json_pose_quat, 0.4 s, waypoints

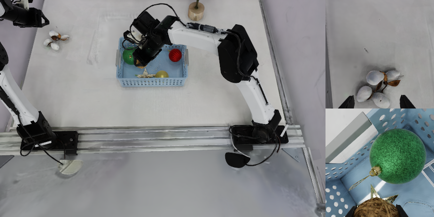R 314 57 86, 9 46 -88, 77 -59 -23, 43. L 492 474 123, 49 -23 -84, -16 -97 17, 54. Camera -222 -19 876, 38 -1 -93, -3 -100 0
{"right": {"position": [0.314, 0.057, 0.086], "rotation": [0.194, -0.881, -0.408, -0.141], "gripper": 0.043}, "left": {"position": [0.492, 0.474, 0.123], "rotation": [0.103, 0.958, -0.058, 0.262], "gripper": 0.054}}

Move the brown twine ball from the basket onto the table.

{"right": {"position": [0.296, -0.012, 0.171], "rotation": [0.207, -0.877, -0.400, -0.167], "gripper": 0.036}, "left": {"position": [0.442, 0.372, 0.143], "rotation": [0.034, 0.956, -0.210, 0.201], "gripper": 0.058}}
